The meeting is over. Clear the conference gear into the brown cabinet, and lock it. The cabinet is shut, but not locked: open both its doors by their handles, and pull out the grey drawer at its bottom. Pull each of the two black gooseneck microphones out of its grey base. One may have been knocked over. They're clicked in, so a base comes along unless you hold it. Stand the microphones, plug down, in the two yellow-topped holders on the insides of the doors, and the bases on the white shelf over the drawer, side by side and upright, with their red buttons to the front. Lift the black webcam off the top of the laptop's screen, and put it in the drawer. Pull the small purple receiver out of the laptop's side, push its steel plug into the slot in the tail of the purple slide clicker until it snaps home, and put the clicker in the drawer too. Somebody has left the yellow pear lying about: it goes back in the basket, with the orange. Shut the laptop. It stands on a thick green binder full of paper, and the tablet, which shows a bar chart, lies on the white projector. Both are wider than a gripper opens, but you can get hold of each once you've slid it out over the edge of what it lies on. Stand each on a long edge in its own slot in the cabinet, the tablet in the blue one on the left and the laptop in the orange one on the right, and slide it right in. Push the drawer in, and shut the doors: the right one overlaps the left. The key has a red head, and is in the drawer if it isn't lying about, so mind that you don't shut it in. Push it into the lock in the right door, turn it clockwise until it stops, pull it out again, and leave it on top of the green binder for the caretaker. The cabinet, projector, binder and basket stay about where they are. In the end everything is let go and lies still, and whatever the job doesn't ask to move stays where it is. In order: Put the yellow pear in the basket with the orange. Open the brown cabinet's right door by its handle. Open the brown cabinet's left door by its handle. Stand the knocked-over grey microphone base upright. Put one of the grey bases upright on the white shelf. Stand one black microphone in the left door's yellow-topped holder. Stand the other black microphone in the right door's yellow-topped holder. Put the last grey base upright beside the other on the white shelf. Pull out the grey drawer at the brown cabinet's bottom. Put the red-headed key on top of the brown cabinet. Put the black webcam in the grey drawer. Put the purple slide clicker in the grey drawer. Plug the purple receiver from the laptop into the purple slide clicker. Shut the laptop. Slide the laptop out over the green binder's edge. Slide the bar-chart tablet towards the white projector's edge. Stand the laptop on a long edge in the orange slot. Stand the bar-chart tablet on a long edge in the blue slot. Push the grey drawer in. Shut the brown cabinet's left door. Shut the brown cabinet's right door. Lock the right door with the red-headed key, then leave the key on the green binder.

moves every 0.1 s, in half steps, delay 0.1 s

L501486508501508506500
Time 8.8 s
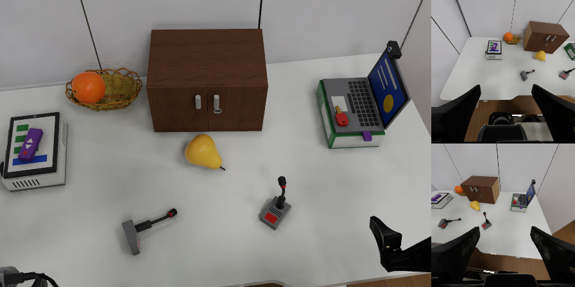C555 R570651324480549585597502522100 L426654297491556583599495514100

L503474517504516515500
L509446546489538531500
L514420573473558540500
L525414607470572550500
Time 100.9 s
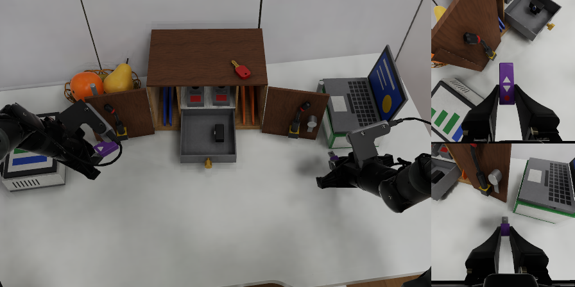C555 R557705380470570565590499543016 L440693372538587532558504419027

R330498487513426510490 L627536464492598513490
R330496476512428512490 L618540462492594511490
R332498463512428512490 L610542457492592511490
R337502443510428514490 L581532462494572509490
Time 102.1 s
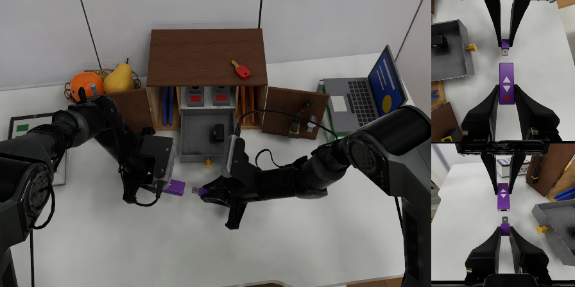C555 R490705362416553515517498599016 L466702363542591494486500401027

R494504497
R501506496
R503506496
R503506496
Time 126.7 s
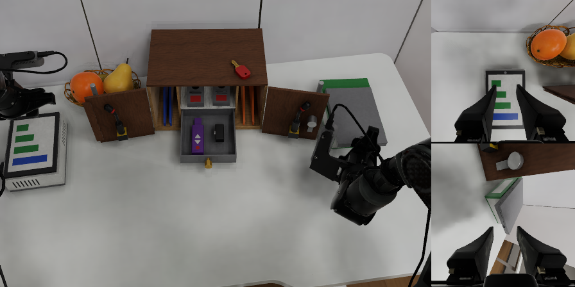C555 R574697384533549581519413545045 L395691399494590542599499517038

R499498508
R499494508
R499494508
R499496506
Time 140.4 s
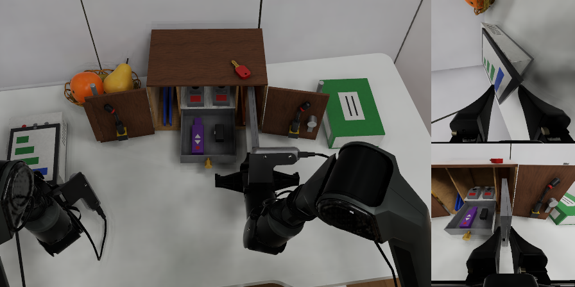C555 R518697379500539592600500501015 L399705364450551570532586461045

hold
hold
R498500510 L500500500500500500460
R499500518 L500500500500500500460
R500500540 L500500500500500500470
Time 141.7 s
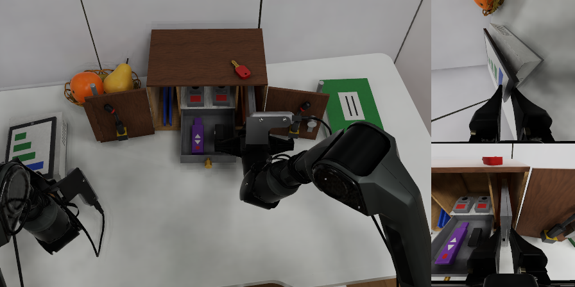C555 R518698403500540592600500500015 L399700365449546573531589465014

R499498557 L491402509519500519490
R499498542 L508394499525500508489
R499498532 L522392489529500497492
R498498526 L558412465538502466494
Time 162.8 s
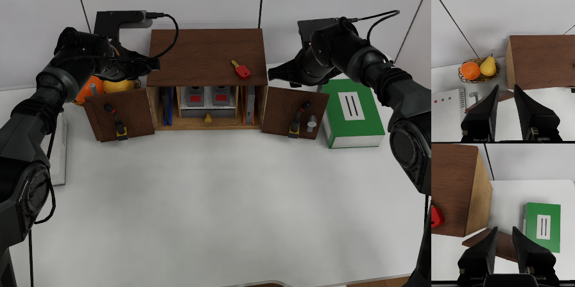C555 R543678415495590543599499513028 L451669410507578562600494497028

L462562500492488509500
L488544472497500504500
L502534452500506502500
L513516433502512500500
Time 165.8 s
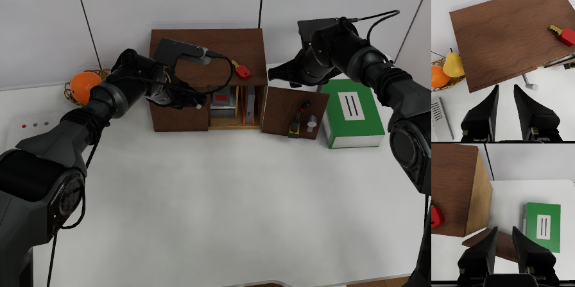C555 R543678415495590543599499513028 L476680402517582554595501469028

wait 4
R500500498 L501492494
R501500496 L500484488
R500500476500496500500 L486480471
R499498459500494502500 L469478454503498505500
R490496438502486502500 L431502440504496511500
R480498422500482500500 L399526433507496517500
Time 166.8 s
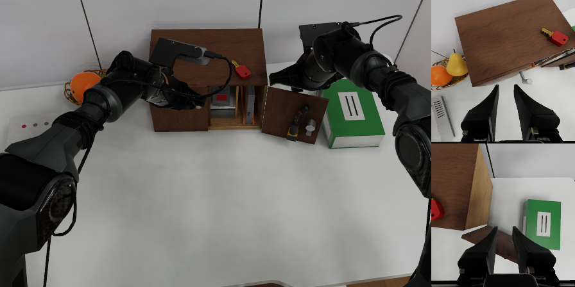C555 R543678410494590544599500515028 L474676397518580557595502469028

R463502417500476500500 L380548430511498520500
R450506419498474498500 L372558429513500520500
R436504433498474498500 L393554462524510514500
R426502445498472498500 L416548494535518508500
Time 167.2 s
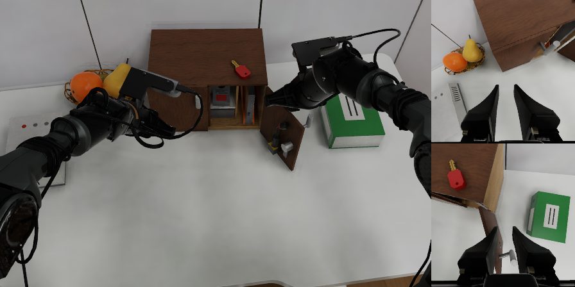C555 R538677399489590543597500526028 L459683388512577563594512468028

R416500468500474500500 L454540521545532495500
R411498484500474500500 L485536532549546488500
R412496508500478500500 L517536505541554474500
R413498524500480500500 L536538476530558464500
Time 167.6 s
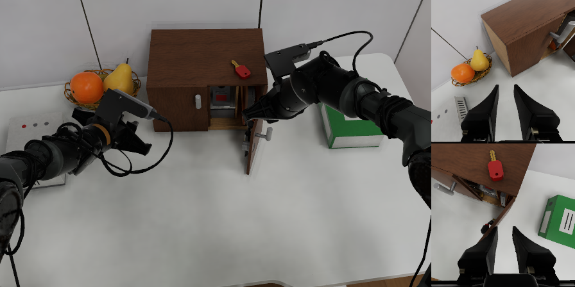C555 R523677395483589541592499540028 L452689393532554578586519452028

R427500535498484500500 L546530441517556456500
R439500541498488500500 L547522423510554453500
R457502540498490498500 L535514425502542460500
R472502536498494498500 L523512435497530469500
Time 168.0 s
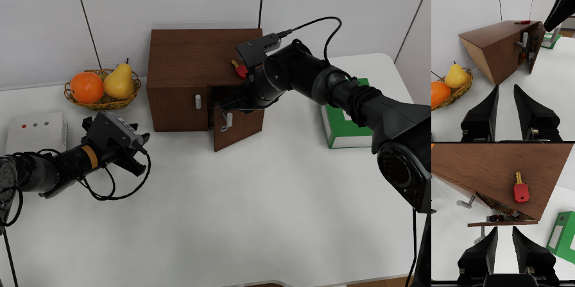C555 R513677400480589540589500546028 L459691386562534570573508432028

R482502525 L509512457493514483500
R489502520 L500514474491506492500
R494502511 L497518483490500498500
R499502508 L494520487490498500500
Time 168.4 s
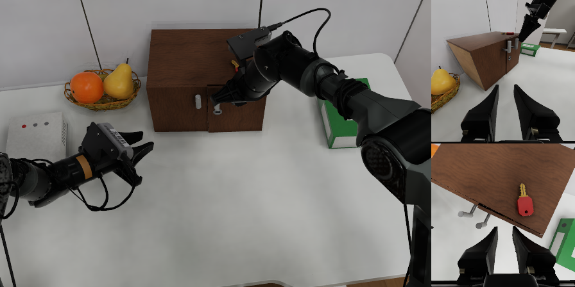C555 R510677404479590539588500547028 L462690381572526564566502425028

R501500504 L494520489492498501500
R501500504 L494520489492498501500
R499502504 L495518491492498501500
R499502504 L495512493494498501500
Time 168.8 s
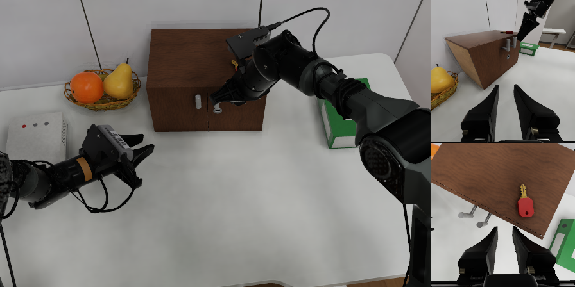C555 R510677404479590539588500547028 L462691380572527564566500425028

L496508497
L496506499
L498504500
hold
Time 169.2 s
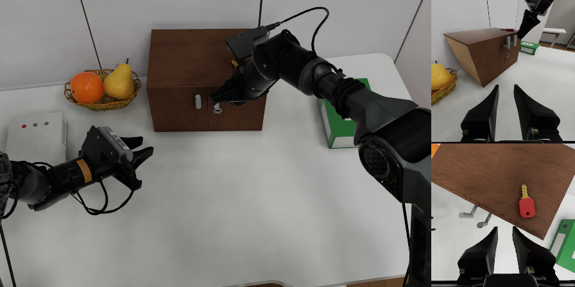C555 R509677404479590538588500548028 L461692380572528563566499425028

hold
hold
hold
R499492494502498500511
R498484486502498500511
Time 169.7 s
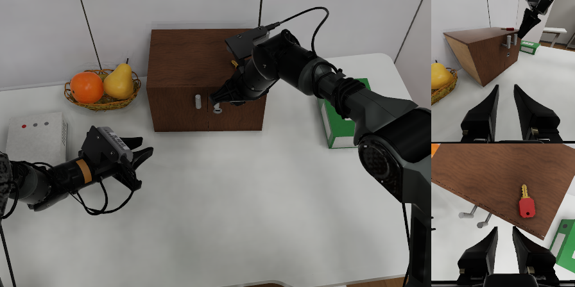C555 R509677404479590538588500548030 L461692380572529563567499425028

R493470468503492509506
R489454456506486515500
R482436461519476531500
R476426472531470548500
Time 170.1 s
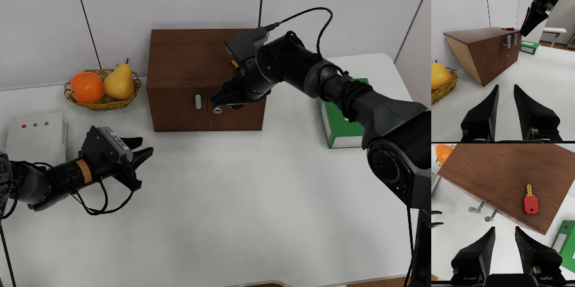C555 R508674400473588539585502553038 L461692380572529563567499425028

R508422503549482546500
R544422529560500540500
R566456557553516521500
R573490573541526507500
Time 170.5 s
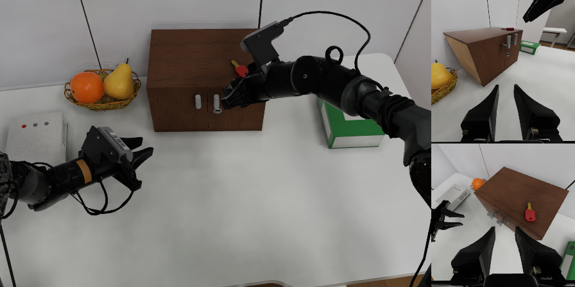C555 R510663402449564558578506562038 L461692380572529563567499425028

R552520565523522498500
R532538552509516493500
R514534527499508496500
R506518511
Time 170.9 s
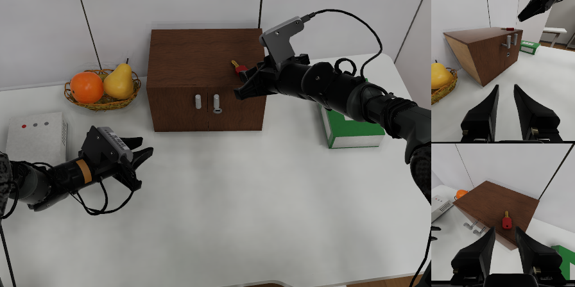C555 R515666411456558568584499555038 L461692380572529563567499425028

R506502503
R504498501
R504498501
R504498501
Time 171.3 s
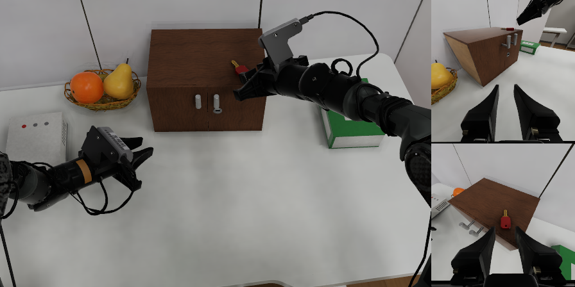C555 R516667411457559568584499554038 L461692380572529563567499425028

hold
hold
hold
hold
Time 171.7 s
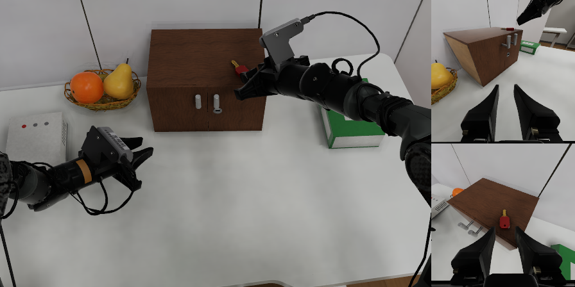C555 R516667412457559568584499554038 L461692380572529563567499425028

R495504503
R492508511
R484518522
R477530531
R477530527
R480524521
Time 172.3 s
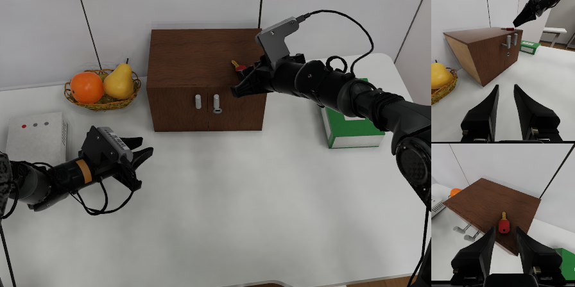C555 R514670415457559568584499554038 L461692380572529563567499425028

R488514512
R491506505
R492504501
R494502499
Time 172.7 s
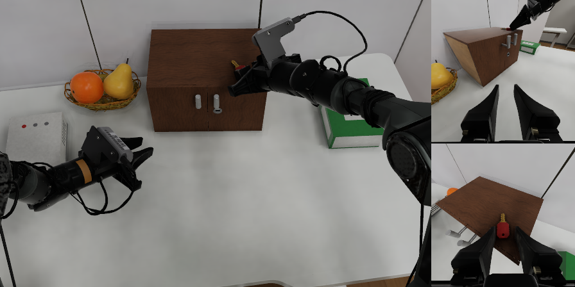C555 R513672418457559568585499553038 L461692380572529563567499425028

R494504499
R494504499
R494504499
R494502499
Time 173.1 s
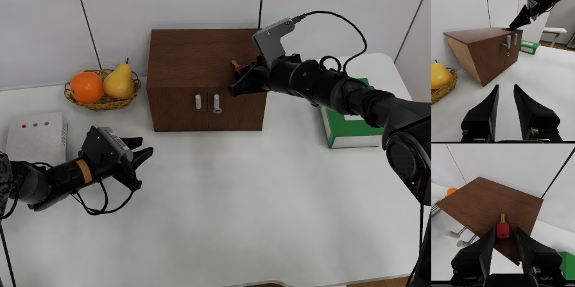C555 R513672418457559569585499553038 L461692380572529563567499425028

R496500499
hold
hold
hold
R500500500500498500462
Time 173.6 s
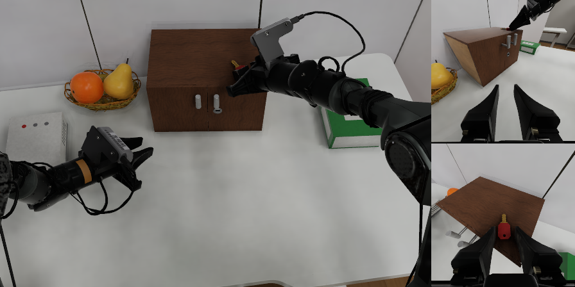C555 R513672418457559569584499554038 L461692380572529563567499425028

R500502500500498500462
R500500500500498500477
R500502498500500500478
R500502498498500500478
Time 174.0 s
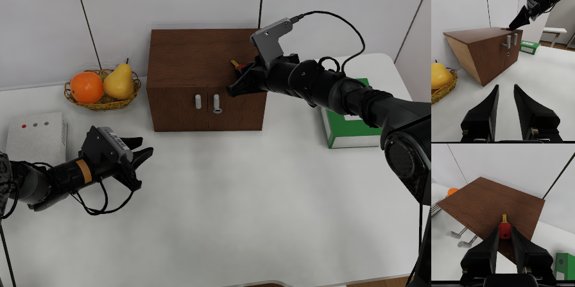C555 R512672418457559569584499554023 L461692380572529563567499425028

R502502498498500500478
hold
hold
R498494498
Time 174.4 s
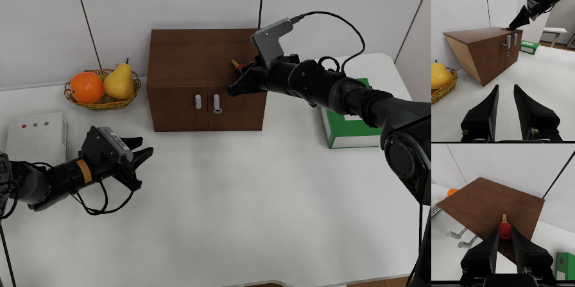C555 R513672418457559569585500553023 L461692380572529563567499425028

R496486497
R495468483499498504490
R494452473501500506490
R490444434504504513490
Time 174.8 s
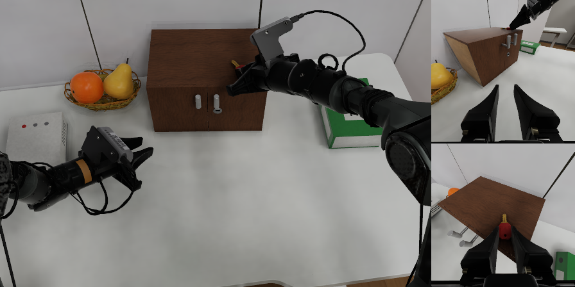C555 R512669416456559568584501554023 L461692380572529563567499425028

R490446399505508519490
R488476385505518521490
R488498389504530525490
R496542410499546516490
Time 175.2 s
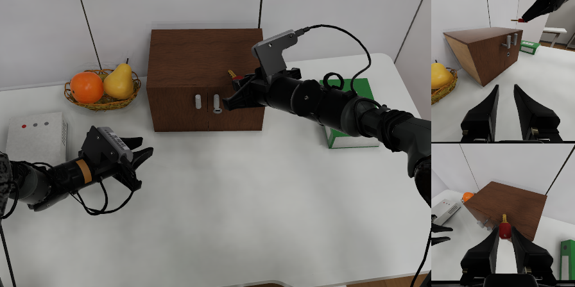C555 R509665398455554571587508549023 L461692380572529563567499425028

R506574428495558505490
R501594458493562491490
R489606478493560483490
R470604499495548479490
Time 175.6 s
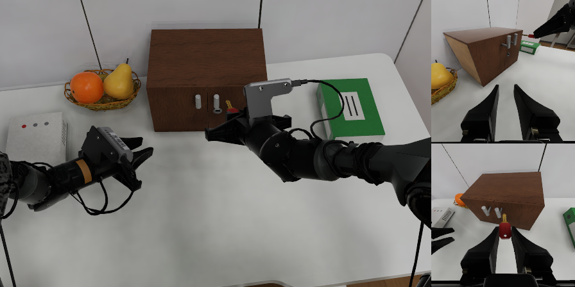C555 R506679388479557579598510520023 L461692380572529563567499425028

R456592511497540481490
R465562527500526486490
R480538533500518490490
R497514534501510494490
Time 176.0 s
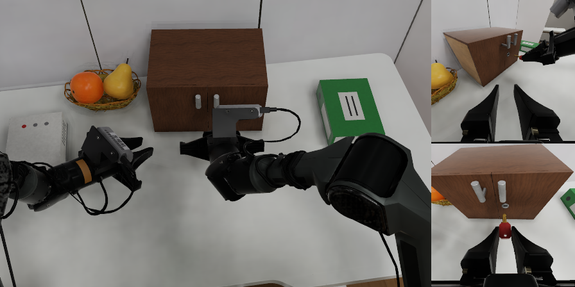C555 R499693391496560580600502504023 L461692380572529563567499425028

R505502531503506494490
R511498522503504496490
R512498514
R511500508
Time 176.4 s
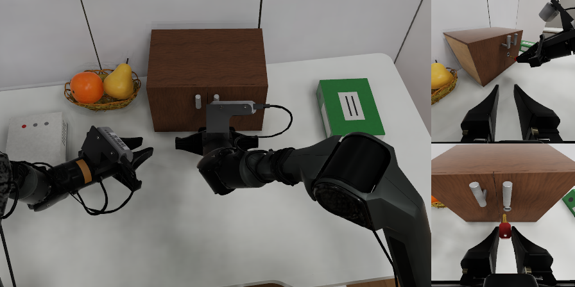C555 R498693394498560580600501502023 L461692380572529563567499425028

R509500506
R509498506
R509498506
R507500505
R506500503
hold
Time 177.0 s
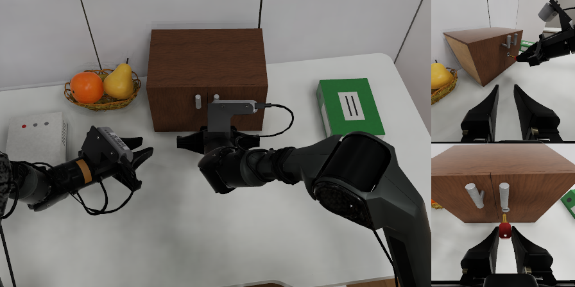C555 R499693394499560580600501501023 L461692380572529563567499425028

hold
hold
hold
R499498504502502498490
R499498506504502499490
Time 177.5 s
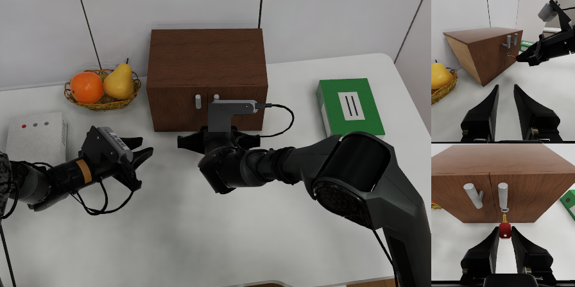C555 R499693394500559581600500501023 L461692380572529563567499425028

R500498512506504499490
R498498514506504499490
R496496513506502501490
R498496514
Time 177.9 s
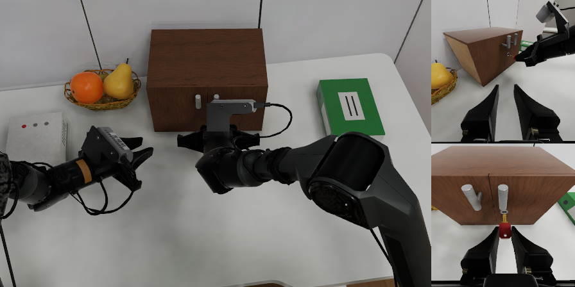C555 R499693396502557582600498499023 L461692380572529563567499425028

R499496516
R500498514
R497498516
R495496517
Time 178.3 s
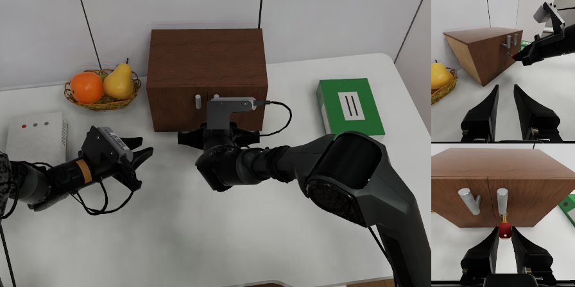C555 R500693398502556583600498499023 L461692380572529563567499425028

R497498516
R499498518
R499498518
R499498516
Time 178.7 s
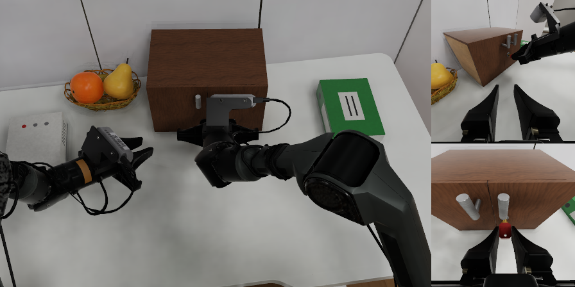C555 R499693400502556583600498499023 L461692380572529563567499425028

R500498512
R500496512
R499498508
R499498506
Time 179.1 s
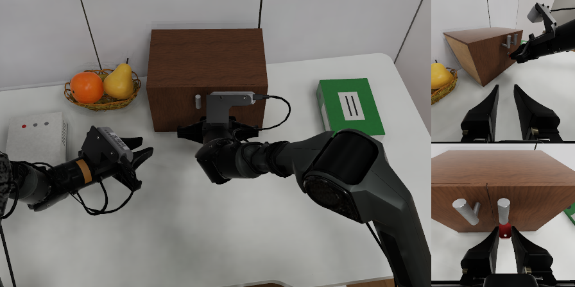C555 R499693402502556583600498499023 L461692380572529563567499425028

R499498504
R499498504
R499498504
R499498504
hold
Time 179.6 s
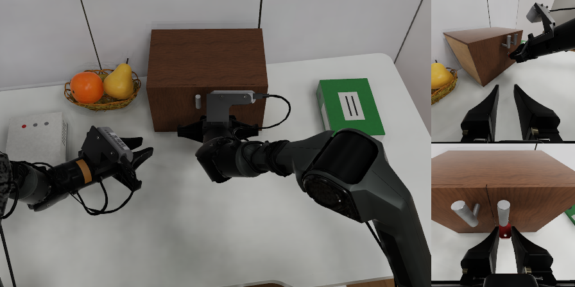C555 R499693402502556583600499499023 L461692380572529563567499425028

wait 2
R500498502500500512490
R500498502500500524490
R502498502499500542490
R502500502499498557490
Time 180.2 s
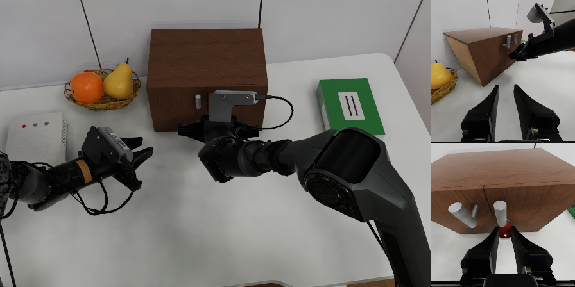C555 R499693402496556583600509498023 L461692380572529563567499425028

R502500502498498561490 L506502513500496502500
R502498502498498561490 L512504526499494506500
R504498503499498559490 L537510561496480512500
R504498503499498559490 L561512589495470515500
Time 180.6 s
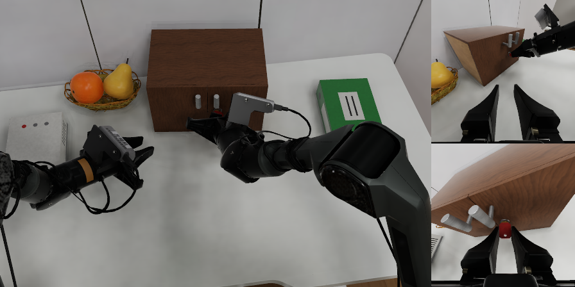C555 R500694402480553582593537498023 L462693382570531565568499427028

R504498503499498559490 L587514591488464514500
R504498503498498561490 L596514580482462511500
R504500503499498567490 L578512559481472505500
R502500500499498571490 L555508547484480501500
